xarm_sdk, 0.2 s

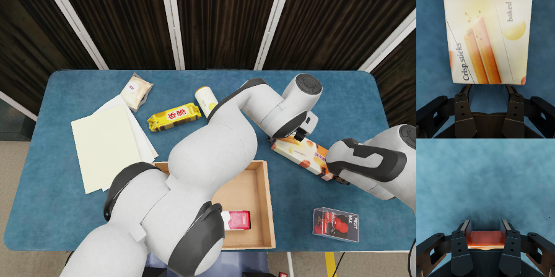R 459 -455 31, 0 0 -100, -87 50 0, 44. L 589 -231 29, -1 0 -100, -86 51 1, 44. Camera 236 5 867, 36 1 -93, 5 -100 1
right.set_servo_cartesian([459.2, -455.0, 30.9, 179.8, 0.1, -120.1])
right.set_gripper_position(436)
left.set_servo_cartesian([589.5, -231.5, 29.1, 179.6, 0.0, -120.4])
left.set_gripper_position(438)

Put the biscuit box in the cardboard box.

right.set_servo_cartesian([464.8, -448.6, 28.1, 179.9, 0.1, -120.2])
right.set_gripper_position(437)
left.set_servo_cartesian([586.6, -237.7, 27.3, 179.6, 0.2, -120.3])
left.set_gripper_position(435)
